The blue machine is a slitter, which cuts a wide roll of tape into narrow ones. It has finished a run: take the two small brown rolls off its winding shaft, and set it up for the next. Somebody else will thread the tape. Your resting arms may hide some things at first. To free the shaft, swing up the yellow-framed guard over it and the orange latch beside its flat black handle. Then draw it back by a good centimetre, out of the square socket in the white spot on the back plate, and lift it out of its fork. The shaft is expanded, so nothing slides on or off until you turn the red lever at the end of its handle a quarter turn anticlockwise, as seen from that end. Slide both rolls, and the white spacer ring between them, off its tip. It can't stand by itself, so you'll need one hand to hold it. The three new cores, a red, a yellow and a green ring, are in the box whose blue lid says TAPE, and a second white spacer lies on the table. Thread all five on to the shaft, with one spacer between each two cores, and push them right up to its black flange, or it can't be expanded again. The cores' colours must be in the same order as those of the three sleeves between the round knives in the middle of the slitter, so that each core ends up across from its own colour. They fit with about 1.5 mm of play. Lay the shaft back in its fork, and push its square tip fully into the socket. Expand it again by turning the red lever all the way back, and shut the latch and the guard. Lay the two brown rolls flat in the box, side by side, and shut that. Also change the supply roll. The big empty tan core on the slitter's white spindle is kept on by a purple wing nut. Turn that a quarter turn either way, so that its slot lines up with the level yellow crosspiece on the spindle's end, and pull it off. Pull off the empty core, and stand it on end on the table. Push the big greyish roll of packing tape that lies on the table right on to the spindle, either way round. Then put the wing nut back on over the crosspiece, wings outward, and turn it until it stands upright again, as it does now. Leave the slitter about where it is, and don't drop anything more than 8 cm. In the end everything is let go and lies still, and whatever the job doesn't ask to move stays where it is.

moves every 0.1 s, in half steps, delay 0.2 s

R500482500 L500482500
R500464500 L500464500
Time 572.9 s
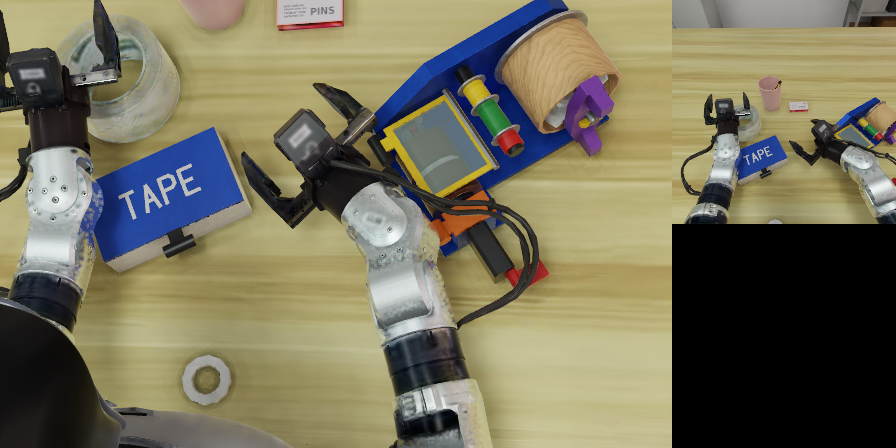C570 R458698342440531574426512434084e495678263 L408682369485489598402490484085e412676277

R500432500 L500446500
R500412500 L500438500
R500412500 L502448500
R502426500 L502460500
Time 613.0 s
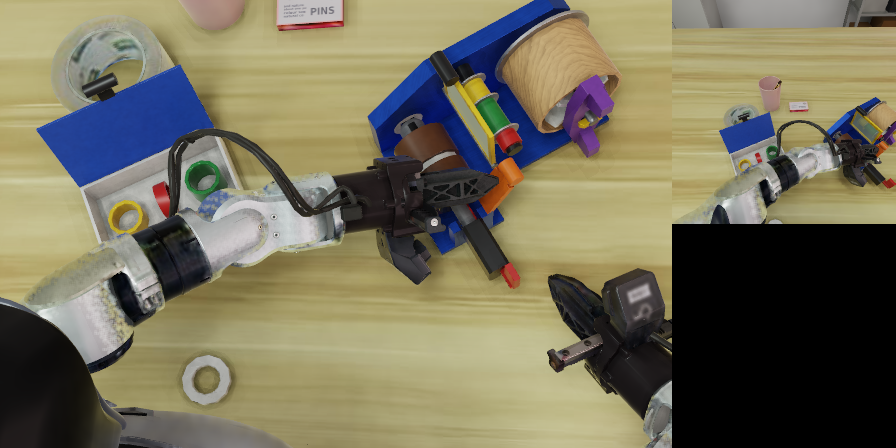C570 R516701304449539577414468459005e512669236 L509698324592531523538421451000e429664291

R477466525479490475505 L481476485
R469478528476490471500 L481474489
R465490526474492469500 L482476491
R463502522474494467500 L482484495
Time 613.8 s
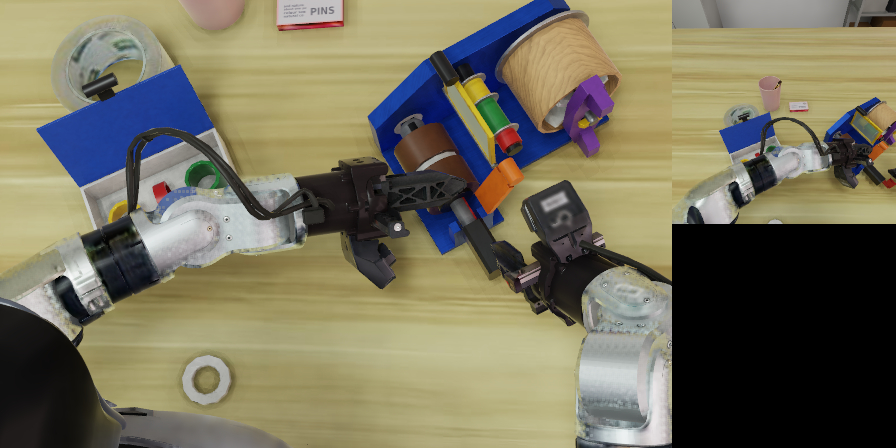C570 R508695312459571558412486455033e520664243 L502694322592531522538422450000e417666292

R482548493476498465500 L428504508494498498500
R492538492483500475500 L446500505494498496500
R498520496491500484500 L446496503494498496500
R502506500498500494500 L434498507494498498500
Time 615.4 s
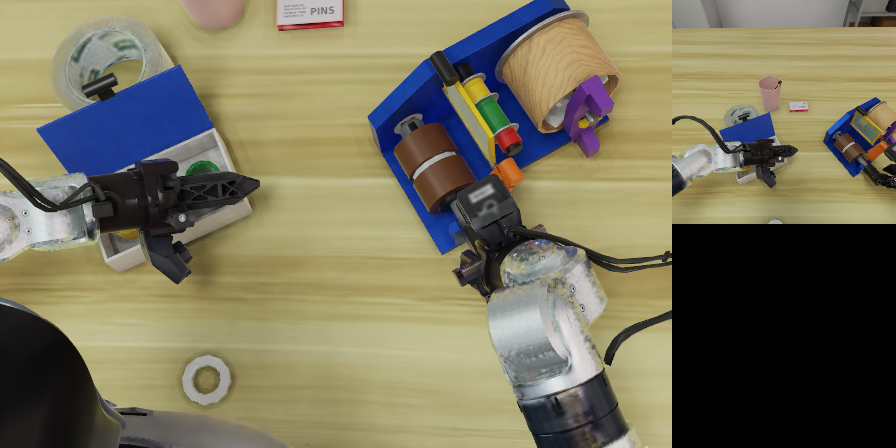C570 R503704311477587544411499454033e520665252 L457698326589539524546421458000e387659284

Re508490500 L466498506498494500500
R496500498 L472498505
L472500505496494502500
L472498505498494502500
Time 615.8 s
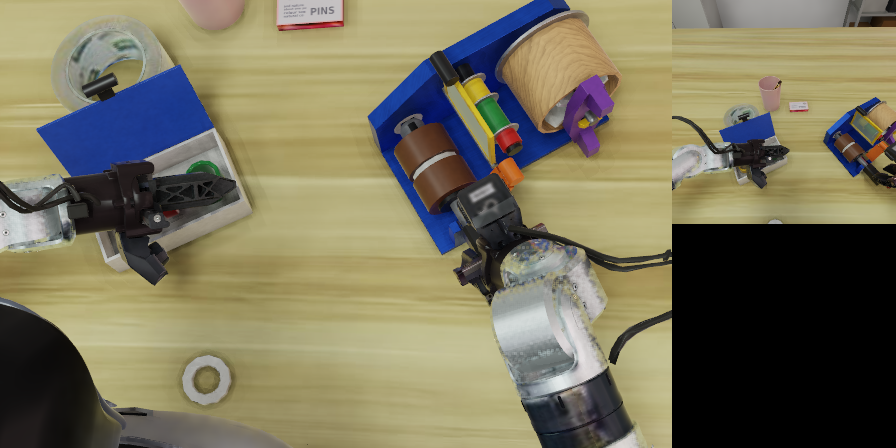C570 R503704312477587544411500454033e521664252 L452698326588540525547421459000e384657283

L470498506498494500500
L474496505
L482498505
L484500505
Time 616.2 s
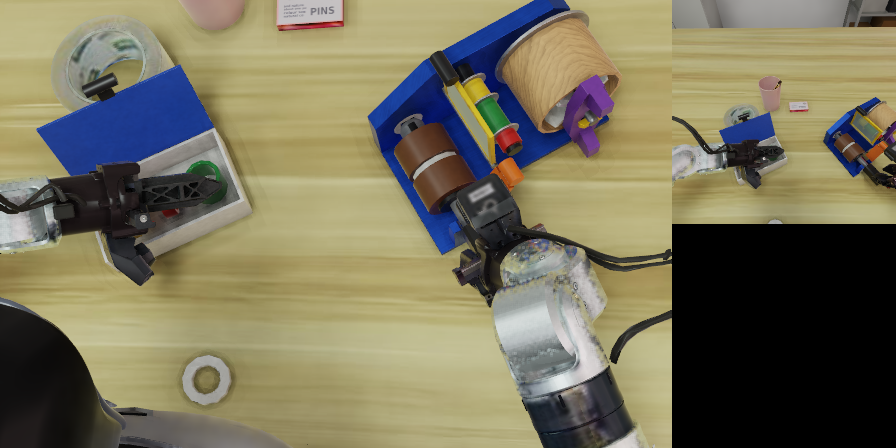C570 R503704311477587544411500454033e521664252 L449698326588541525548422460000e383656282

L486500507
L488498507
L488500507
L488498505
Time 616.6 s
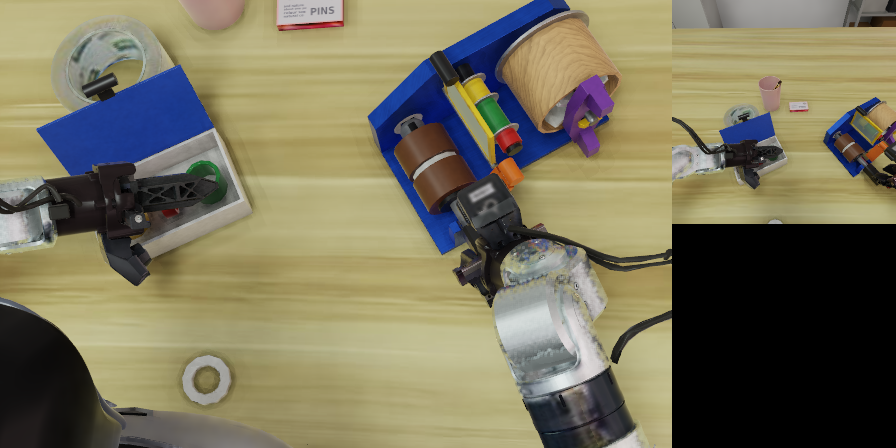C570 R503704311477587544411500454033e521664252 L448698326588540525547421460000e383656282

L492498504
L496498502
hold
hold
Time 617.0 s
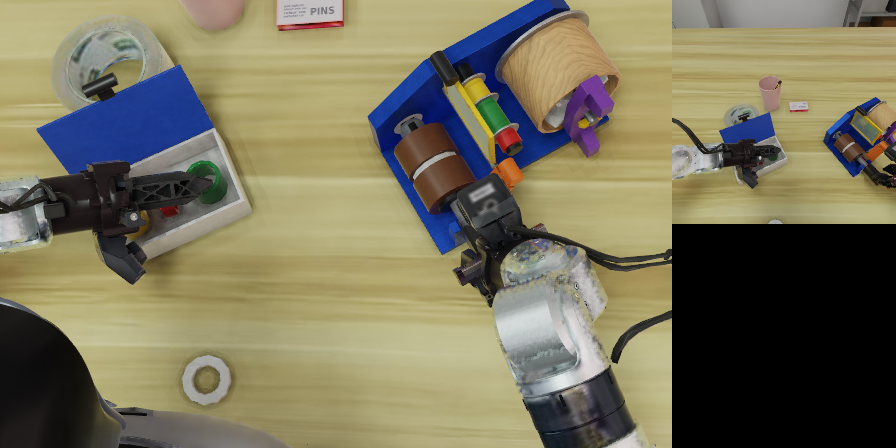C570 R503704312477587544411500454033e521664252 L447698327588540527548421461000e382656281

hold
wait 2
R498510504
R496520508
R493526510
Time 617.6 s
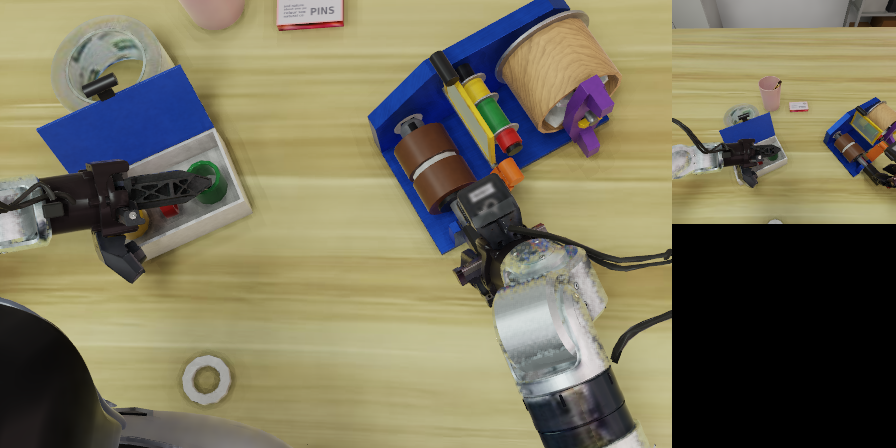C570 R503704312477587544411500454033e521664252 L447698327587540527548421462000e382656281

R495524510
R496520508
R498514504
R496512504
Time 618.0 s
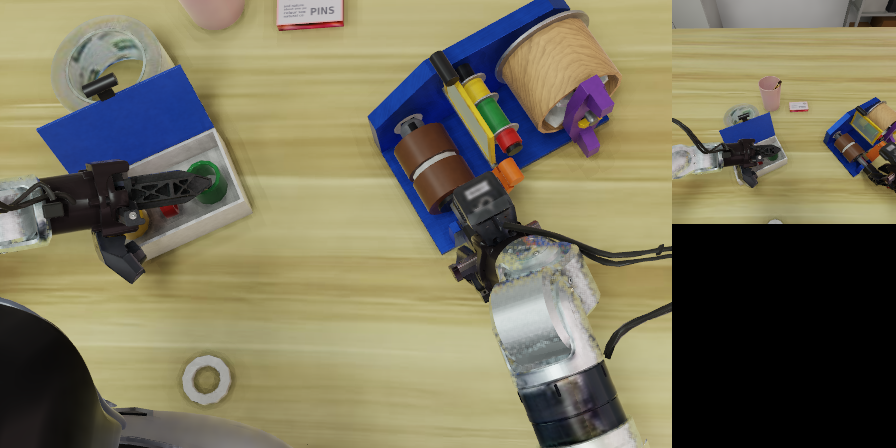C570 R502708313476587544411499454033e520665253 L447698327587540527548421461000e382656281

R496514506
R494516508
R496516506
R496510504
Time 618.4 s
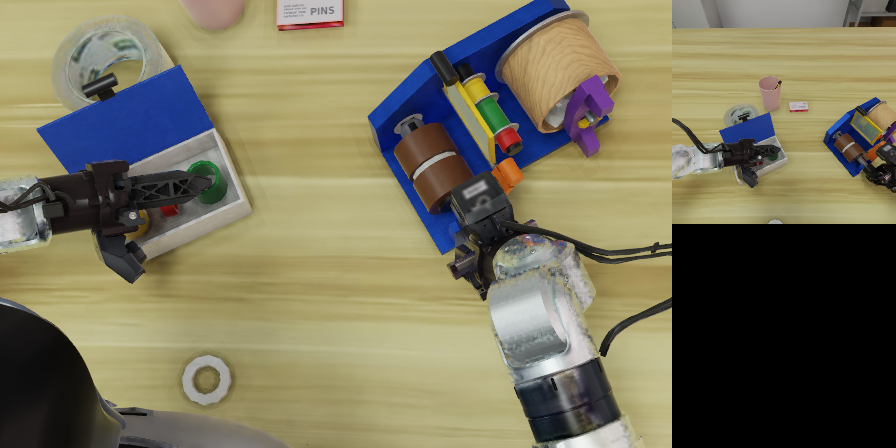C570 R502710314476587544411499454033e519666254 L447698327587540527548421462000e382656281

R498506502
hold
hold
R498500500500500498467
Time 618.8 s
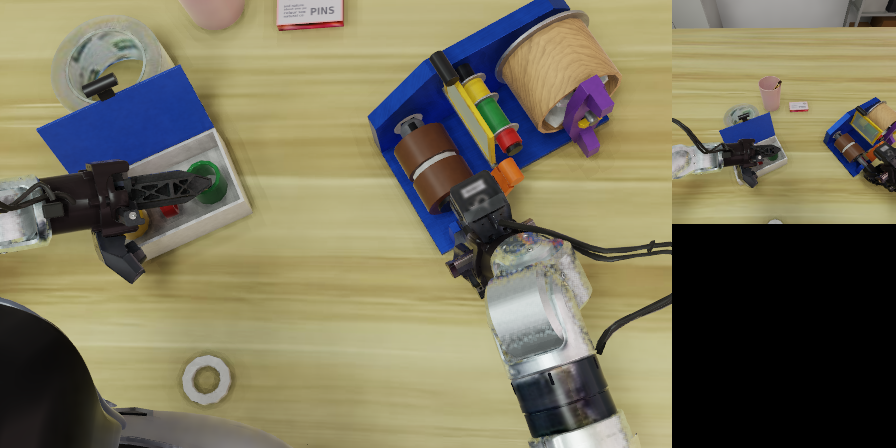C570 R502711315477587544411499454033e519666255 L447698327587540527548421461000e382656281

R498500500500500498467
R498500498500500500481
R498500498500500500481
R498500500500500500481
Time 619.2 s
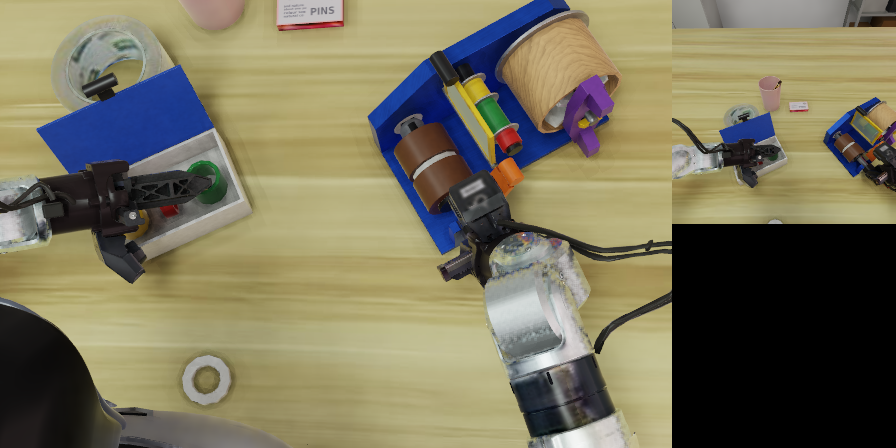C570 R502711315477587544411500454020e518666254 L447698327587540527548421462000e382656281

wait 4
R502500494
R505500490
R507500488
R507498490
R506498492
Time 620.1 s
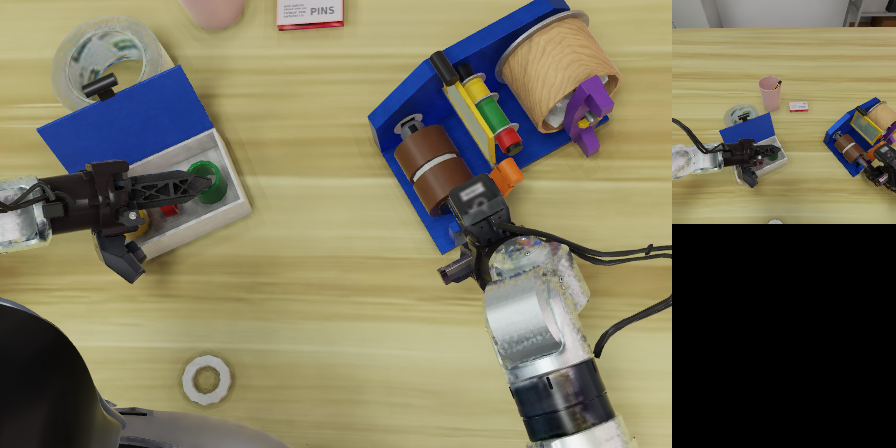C570 R502711314477587544411500454020e518666254 L447698327587540527548421462000e382656281

R506498492
R506500494
R506500494
R506498496
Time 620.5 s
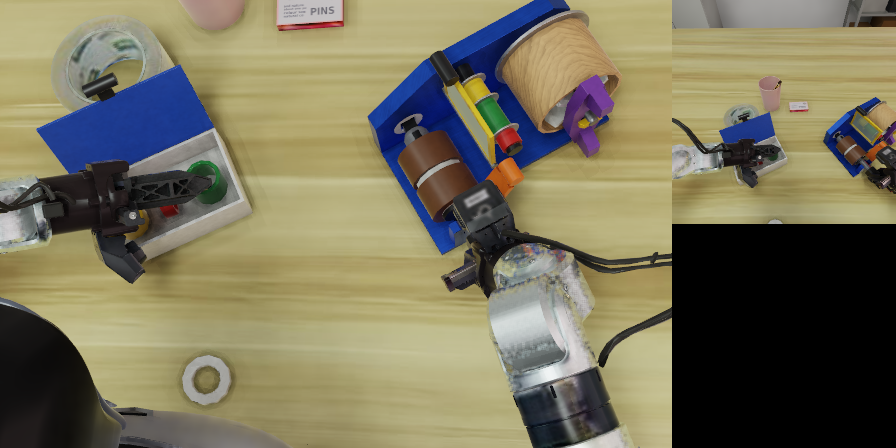C570 R503711313478587544411500454020e519666252 L447698327587540527548421462000e382656281

R504496496
R504494496
R504492498
R502488500
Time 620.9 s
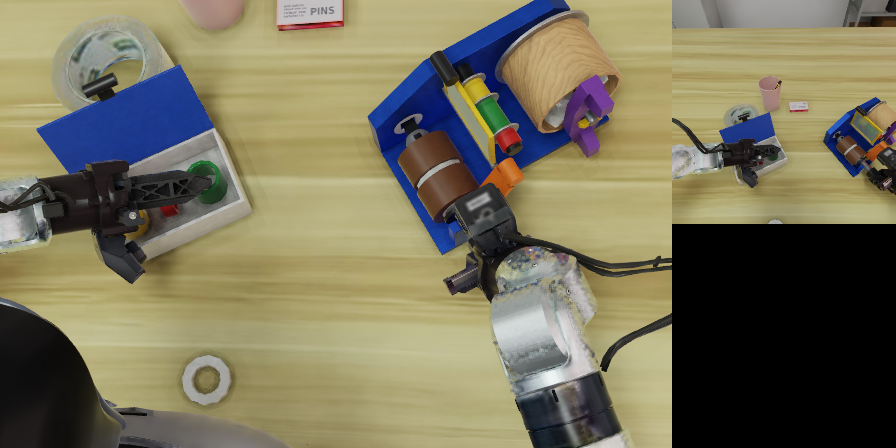C570 R503711312478587544411500454020e519666252 L447698327587540527548421462000e382656281

R500484504
R500482504
R500480504502498502490
R500480506
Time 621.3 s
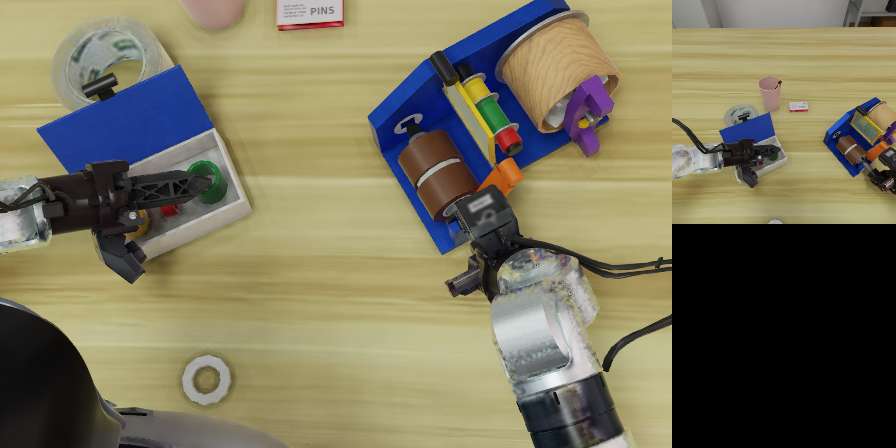C570 R503710311478588543411500455020e519665251 L447698327587540527548421462000e382656281

R500482506
R502482504506498504490
R502480502510498505490
R502476500514496507490
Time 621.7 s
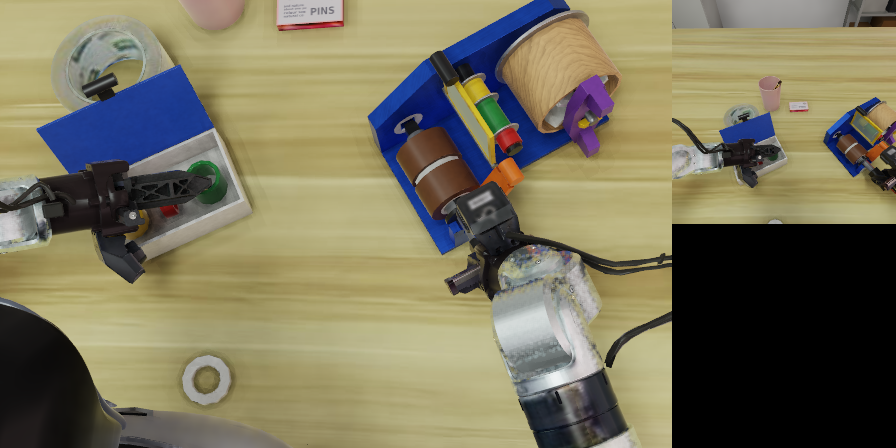C570 R503709311477588542411499454020e520665251 L447698327587540527548421462000e382656281

R504472498516496509490
R504472498516496509490
R504474498514496507490
R500472506516496507490
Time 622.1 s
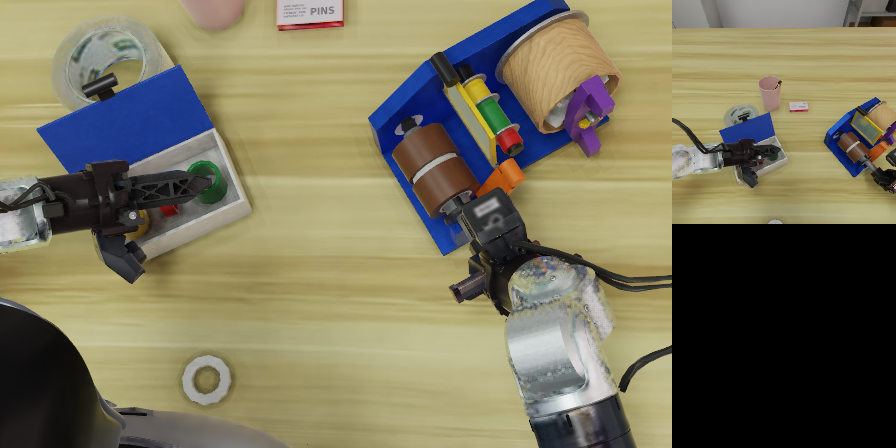C570 R503706310472584547412497453020e520664247 L447698327587540527548421462000e382656281

R500474504514496507490
R498478504512496505490
R496480504512496505490
R490484505510496505490
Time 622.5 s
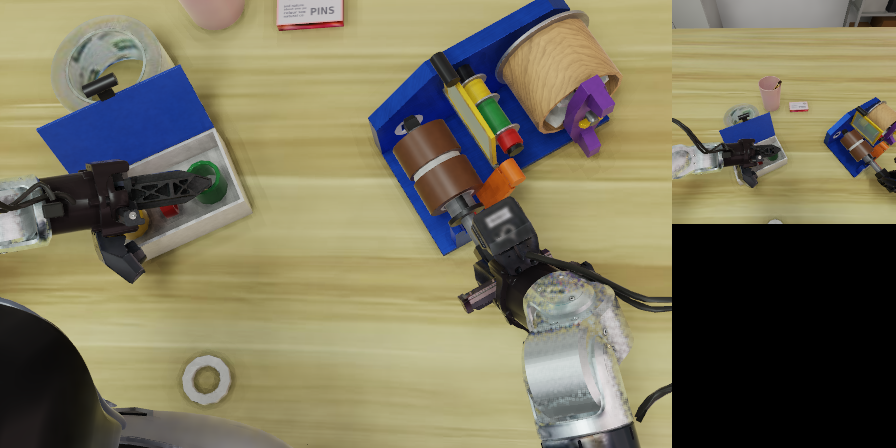C570 R504703309469580552412497452020e520663243 L447698327587540527548421462000e382656281

R486488505510494505490
R474492505512492507490
R468492504512490509490
R448498499517484513490
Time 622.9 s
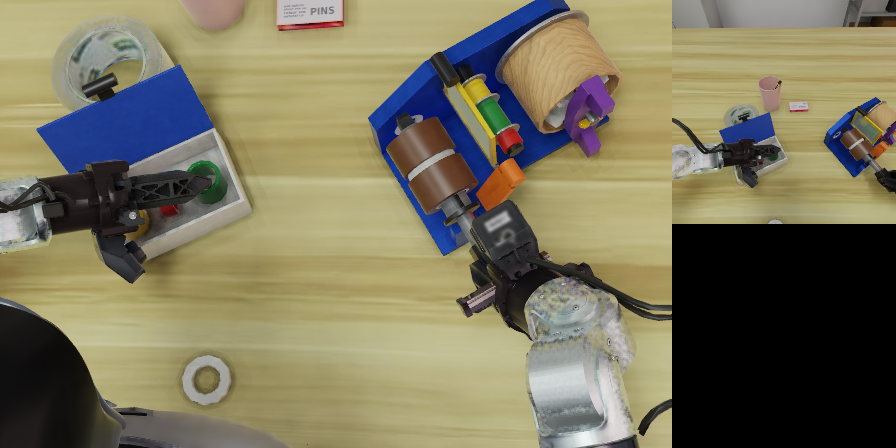C570 R502702309466577554413496450020e520663241 L447698327587540527548421462000e382656281

R436502497521480515490
R422506494525476519490
R426506494525478519490
R435508491521482517490
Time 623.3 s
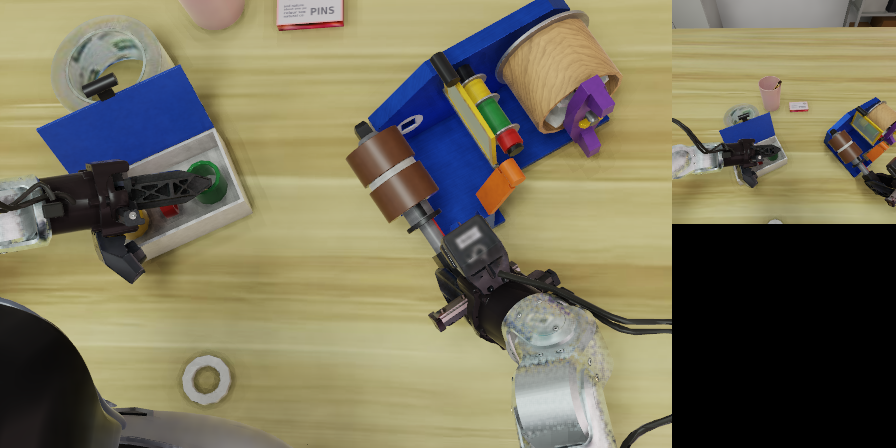C570 R492702308453567558419494441020e516665238 L447698327587540527548421462000e382656281

R446506493517484515490
R456504494515486511490
R464504492512488509490
R468502492510490507490
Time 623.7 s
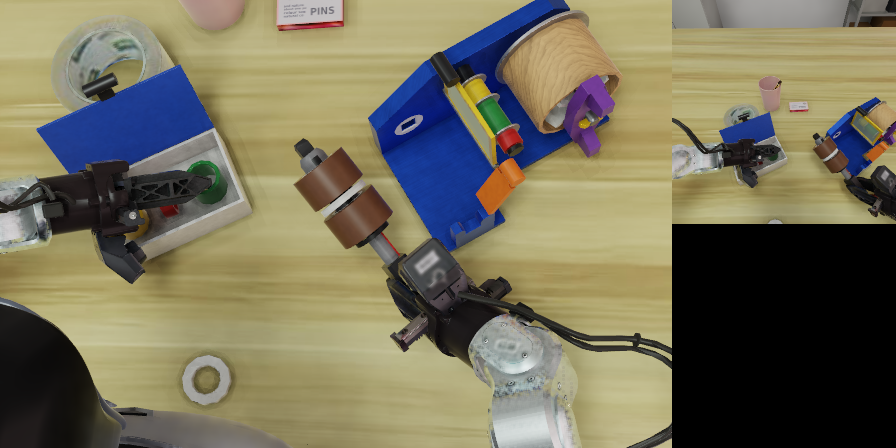C570 R483704307444557559425493435020e513668235 L447698327587540527548421462000e382656281

R472500493508492508490
R476498495506494508490
R478500495506494508490
R478500493506494508490
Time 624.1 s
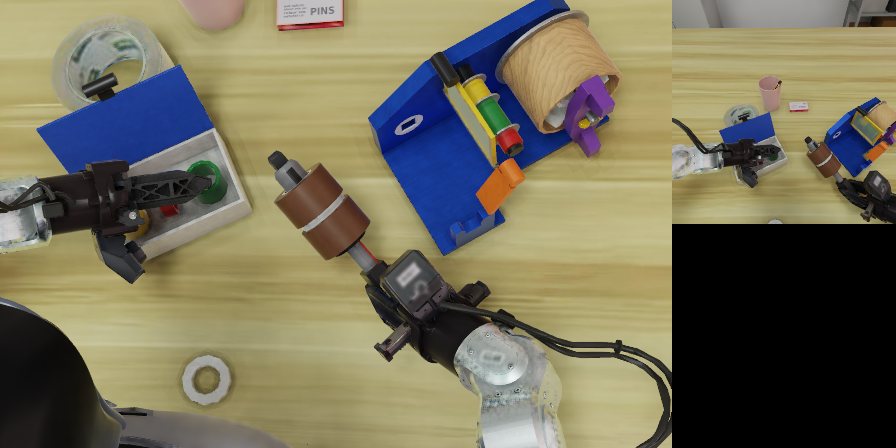C570 R478705306439552560428494431020e511669234 L447698327587540527548421462000e382656281

R476500493506494508490
R482498495504496506490
R488496497
R492496496
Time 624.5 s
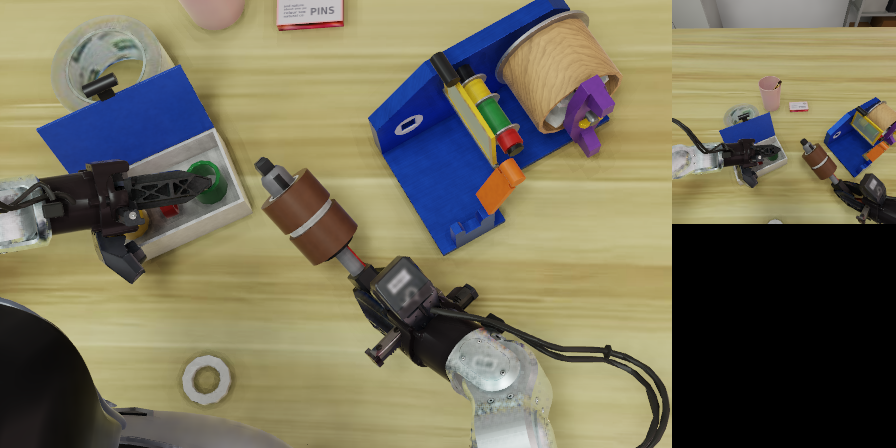C570 R476706306436549559430494429020e510669234 L447698327587540527548421462000e382656281

R492494498
R492494498
R494494498
R494494498
R496496498
R496496500
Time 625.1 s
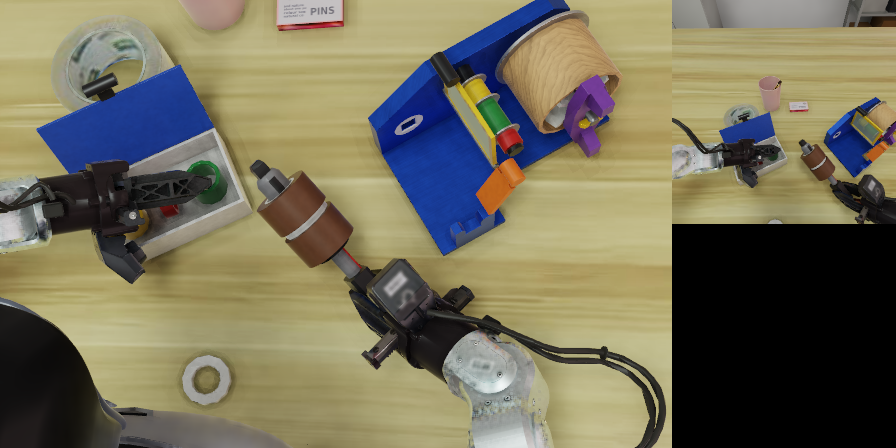C570 R475706305436549559430494429020e510669234 L447698327587540527548421462000e382656281

hold
hold
hold
hold
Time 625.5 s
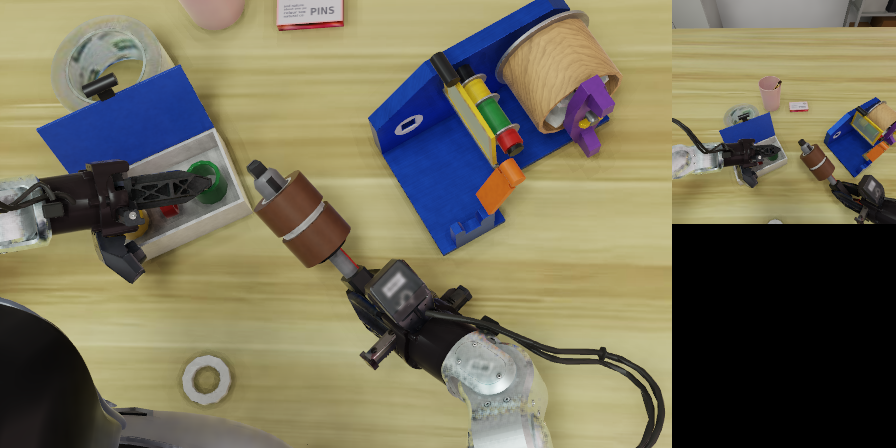C570 R475705305435548559430494429020e510669234 L447698327587540527548421462000e382656282

hold
L501488490492510502540
L505476478484520503540
L519462473476530501540
L527460471470532502537
L541460478466532504524
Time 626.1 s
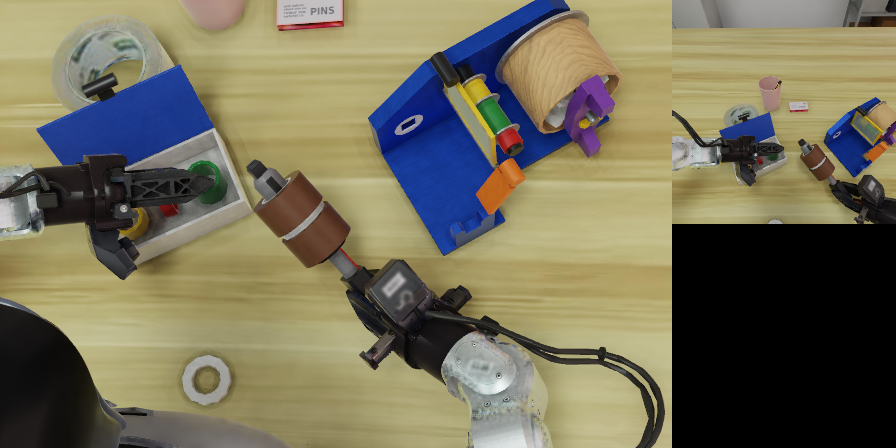C570 R475705305435548559430494429020e510669234 L447694325589542519546420461037e383653284

L553462483464530506510
L535480488474520505500
L510498493486506505500
L498504496494500502500
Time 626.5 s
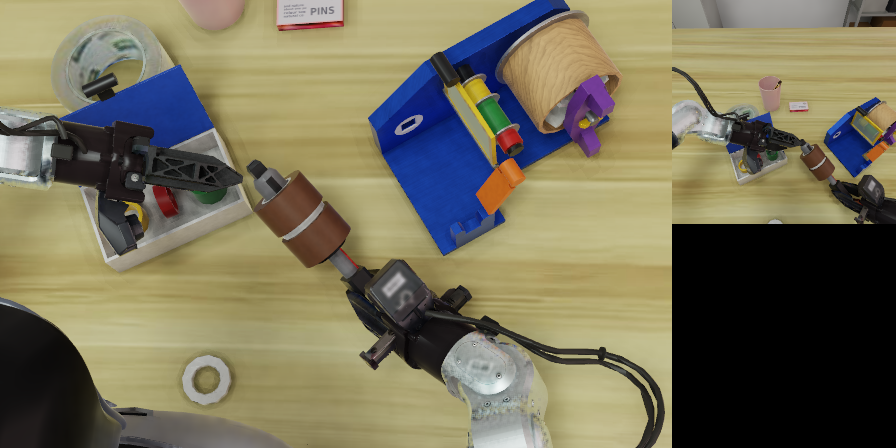C570 R475705305435548559430494429020e510669234 L455686322589545494541415466067e389649293

hold
hold
hold
hold
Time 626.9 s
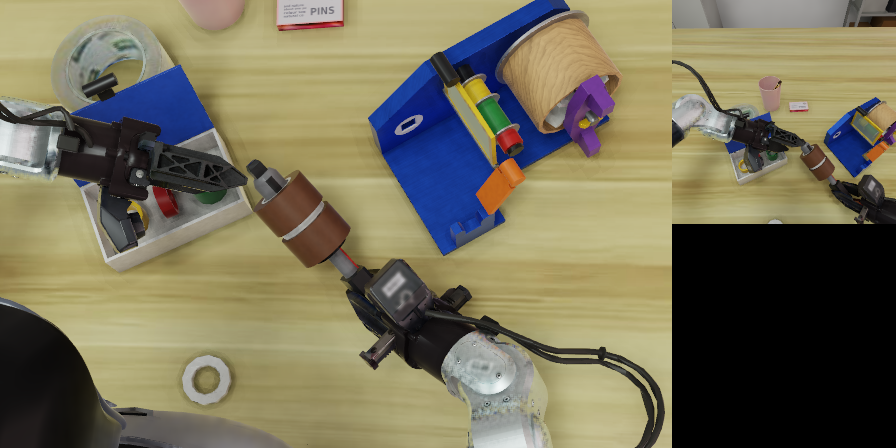C570 R475705305435548559430494429020e510669234 L455687321588546491542415469067e391648295

hold
hold
hold
hold
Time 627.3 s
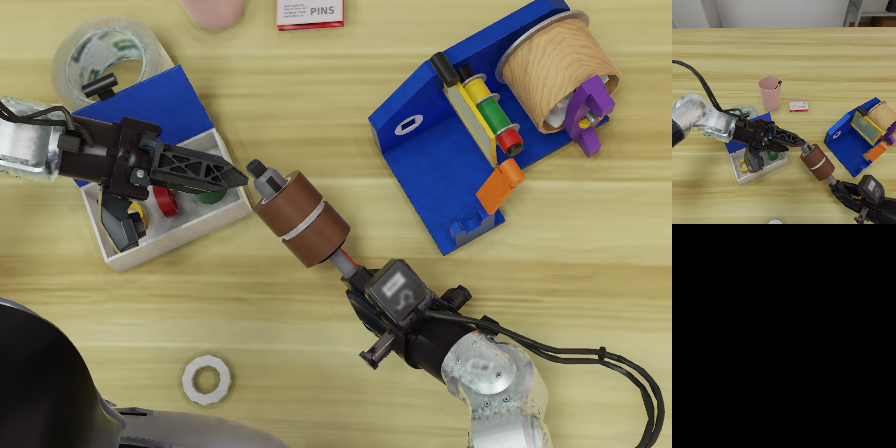C570 R475705305435548559430494429020e510669234 L456687321588546491542414470067e391648295

L510506497
L518510495
L526514493
L526518491
L518512493
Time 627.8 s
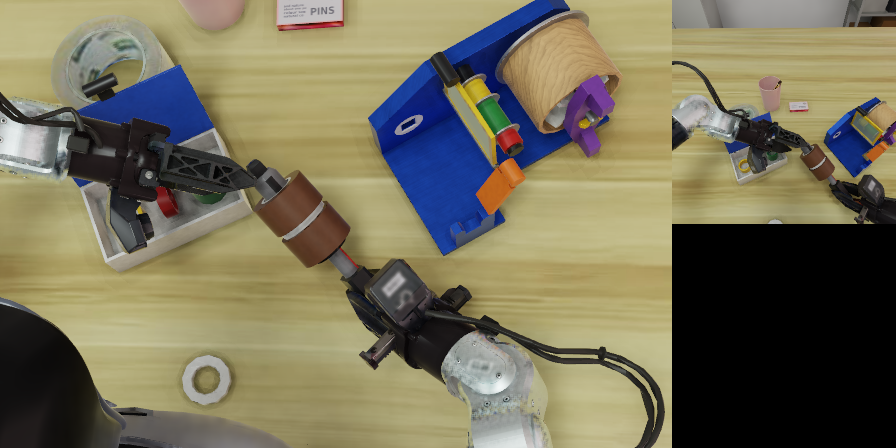C570 R475705305435548559430494429020e510669234 L458687321588546491542415469067e392649295

L516510495
L516512495498500498500
L518512493
L508510496
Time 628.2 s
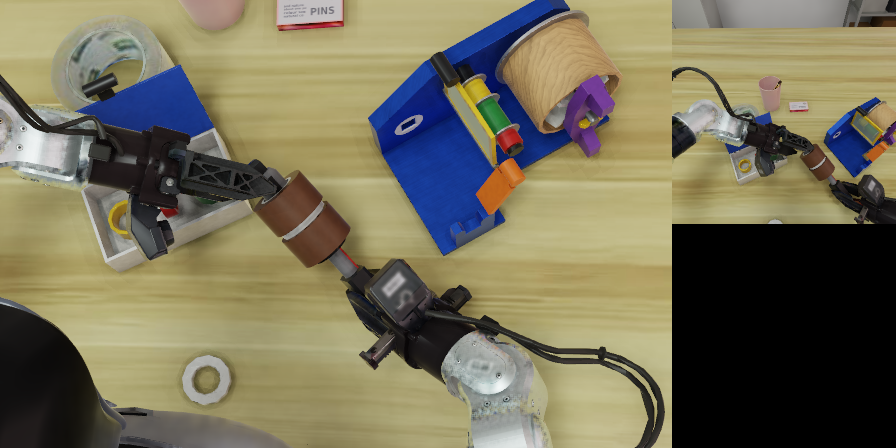C570 R475705305435548559430494429020e510669234 L461689320588546491542414469067e394651295

L506512496
L510512495
L514512495
L512512495
